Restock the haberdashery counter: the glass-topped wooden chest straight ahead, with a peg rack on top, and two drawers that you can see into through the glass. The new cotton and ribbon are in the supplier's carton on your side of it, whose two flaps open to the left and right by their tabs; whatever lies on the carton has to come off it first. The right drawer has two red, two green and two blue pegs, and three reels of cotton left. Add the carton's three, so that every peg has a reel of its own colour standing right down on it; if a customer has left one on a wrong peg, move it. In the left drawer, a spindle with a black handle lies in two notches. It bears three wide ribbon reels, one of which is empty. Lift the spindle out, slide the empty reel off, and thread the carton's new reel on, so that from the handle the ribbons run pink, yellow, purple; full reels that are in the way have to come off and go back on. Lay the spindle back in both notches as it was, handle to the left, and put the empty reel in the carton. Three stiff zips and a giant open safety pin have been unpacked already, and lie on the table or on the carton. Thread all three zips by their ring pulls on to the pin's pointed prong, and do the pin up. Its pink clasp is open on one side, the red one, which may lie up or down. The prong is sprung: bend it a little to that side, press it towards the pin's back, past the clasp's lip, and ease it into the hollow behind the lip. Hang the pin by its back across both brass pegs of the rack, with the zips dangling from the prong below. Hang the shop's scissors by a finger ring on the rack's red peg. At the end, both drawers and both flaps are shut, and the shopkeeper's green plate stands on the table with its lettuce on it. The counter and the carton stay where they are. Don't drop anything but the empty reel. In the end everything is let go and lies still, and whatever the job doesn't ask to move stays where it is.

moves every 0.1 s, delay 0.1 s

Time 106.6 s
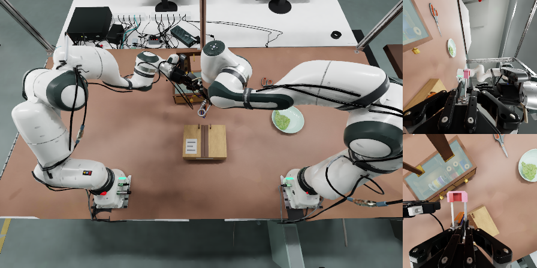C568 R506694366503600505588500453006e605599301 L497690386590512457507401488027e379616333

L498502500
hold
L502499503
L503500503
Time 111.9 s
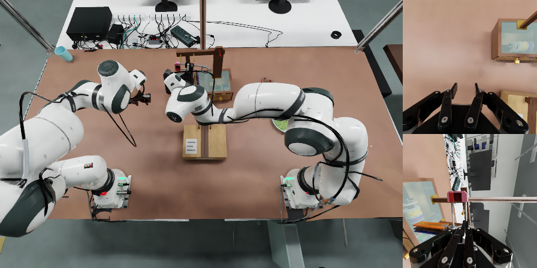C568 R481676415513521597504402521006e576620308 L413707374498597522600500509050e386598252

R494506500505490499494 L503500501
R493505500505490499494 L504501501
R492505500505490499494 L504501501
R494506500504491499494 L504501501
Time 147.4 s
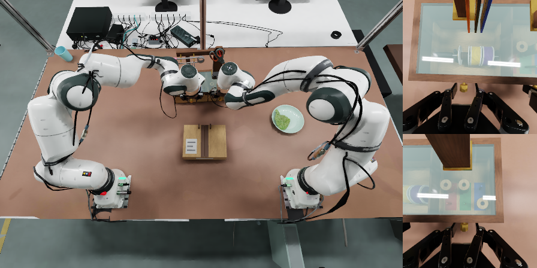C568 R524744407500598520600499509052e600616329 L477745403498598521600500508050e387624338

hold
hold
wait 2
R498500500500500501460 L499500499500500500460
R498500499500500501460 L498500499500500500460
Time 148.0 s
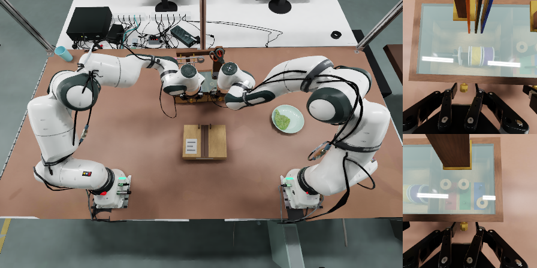C568 R524744406500598520600499509052e600616328 L477745403499598521600500509050e386624338

R498500499500500501460 L497500499500500500460
R498500498500500501464 L497500499500500500468
R501501498500500500479 L501499499500500499480
R501501498500500500479 L500499499500500499480
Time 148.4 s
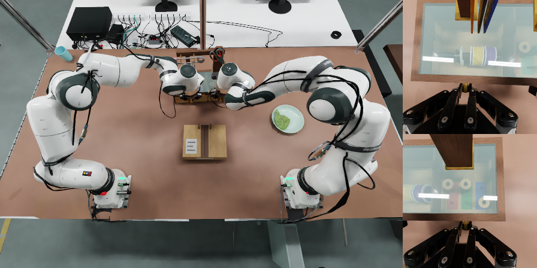C568 R523744406499598521600500509021e600616328 L476745403498598521600500509021e386624338

R501501498500500500479 L500499499500500499480
R500501498
R502501483 L501499485
R503501469 L502499470
R504501455 L503499456
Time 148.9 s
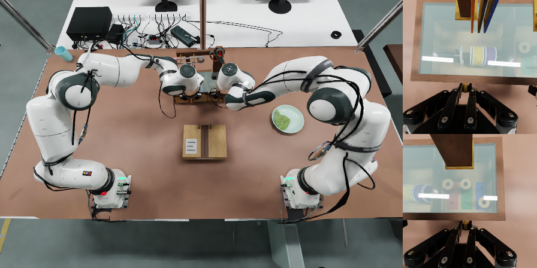C568 R523744405498598521600500509021e600615327 L476745403499598521600499509021e385623337

R505501446 L504499445
R505501444 L505499441
R505501445 L505499442
R504501460 L504499457
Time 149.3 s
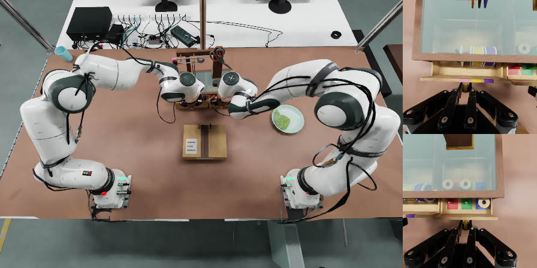C568 R524744392498598521600500509021e601610322 L477745390499598521600499508021e385619333

R504501464 L504499463
R504501470 L503499468
R504501472 L503499470
R503501477 L503499474
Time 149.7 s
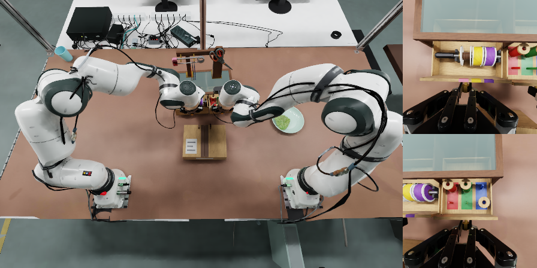C568 R525744381498598521600500509021e602607316 L478745380499598521600499508021e386615330

R503501480 L503499476
R503501483 L503499479
R503501485 L503499481
R503501487 L503499483
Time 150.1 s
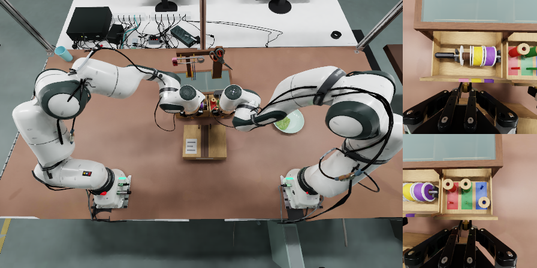C568 R526744375498598521600500509021e603605314 L478745374499598521600499508021e386614327

R503501488 L503499483
R503501491 L503499486
R503501491 L503499486
R503501490 L503499485
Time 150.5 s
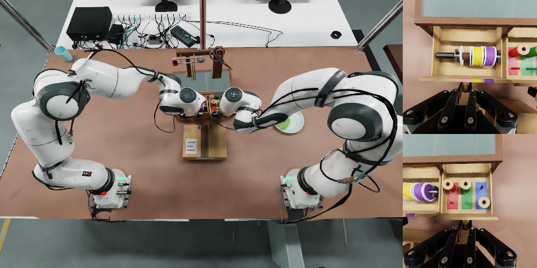C568 R526744372498598521600500509021e603604312 L479745371500598521600499508021e387613326

R503501492 L503499487
R502500494 L502499489
R502500496 L502499491
R502500498 L502499493
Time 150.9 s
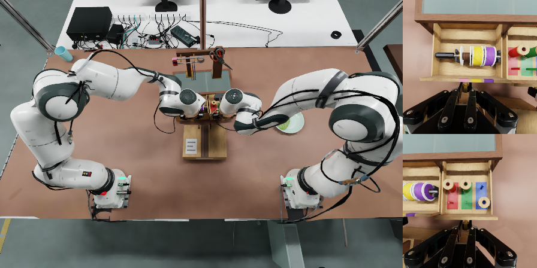C568 R526744371498598521600500509021e603604311 L479745370500598521600499508021e387612325

R502500498 L502499493
R502500498 L502499493
R502500498 L502499494
R502500499 L502499496
R502500499 L502499498
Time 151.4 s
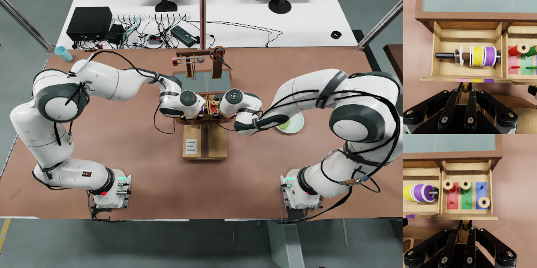C568 R526744370498598521600500509021e603604311 L479745368499598522600499508021e387612325

R502500500 L502499499
R502500500 L502499500
R502500500 L502499501
R502500500 L502499501
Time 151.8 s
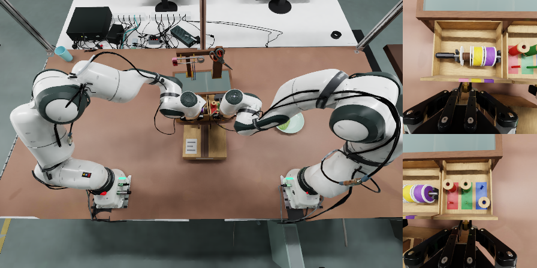C568 R526744370498598521600500509021e603604311 L479745368498598522600500508021e388611324

R502500501 L502499501
R502500501 L502499501
L502499502
L502499502
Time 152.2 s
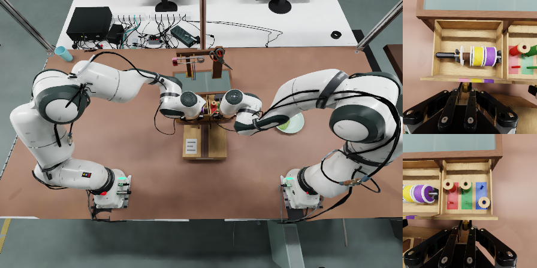C568 R526744370498598521600500509021e603604311 L479745367499598521600500509021e388611324

L502499502
L502499502
L502499502
L502499502
L502499502
R502500501500500499527 L501499502500501500528
R501500501500500499527 L501499502500501500528
R501500501500500499527 L501499502501501500528
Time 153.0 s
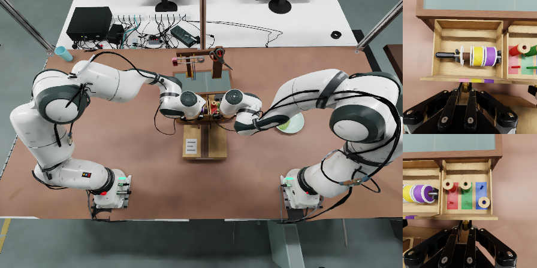C568 R527744370499598521600499509025e603604311 L479745367499598521600499509026e388611324

R497499502500500501519 L498500502501501501518
R491477502500501503507 L496482500500500502505
R490457501500502503500 L495463499499499502500
R489456498497508503514 L494460499497493502500
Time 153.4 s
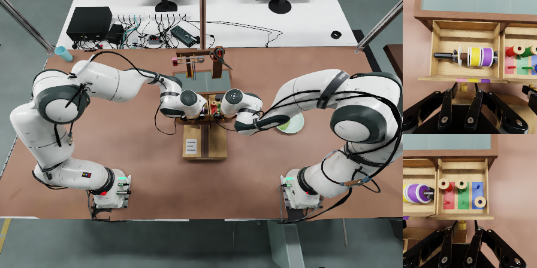C568 R529743370501598520600497508048e604603310 L481743367501598520599497510049e388611323

R489462495494515502514 L491464500496488502500
R488476493491520503514 L488477499494483501514
R486489494489523503500 L489489497491480501514
R484497495488526504500 L490496496490477499513
